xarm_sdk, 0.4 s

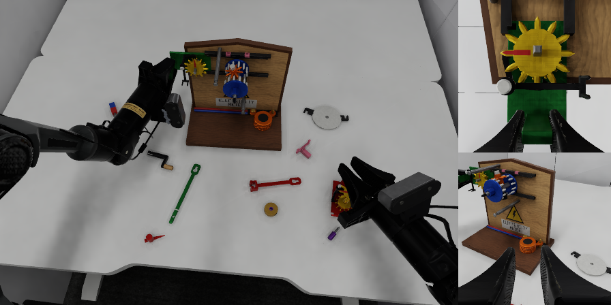R 285 -219 218, 84 52 -17, 53 -85 0, 18. L 512 137 182, 95 -31 0, 0 0 -100, 18. Camera 16 -43 702, 50 5 -87, 10 -99 0
right.set_servo_cartesian([285.2, -219.2, 218.5, -178.9, -80.0, 30.7])
right.set_gripper_position(155)
left.set_servo_cartesian([511.9, 136.7, 182.4, -90.0, -0.1, -108.1])
left.set_gripper_position(151)

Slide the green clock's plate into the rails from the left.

right.set_servo_cartesian([285.1, -219.1, 218.5, -178.4, -80.0, 30.4])
right.set_gripper_position(163)
left.set_servo_cartesian([512.9, 120.5, 182.8, -90.0, -0.1, -108.1])
left.set_gripper_position(0)
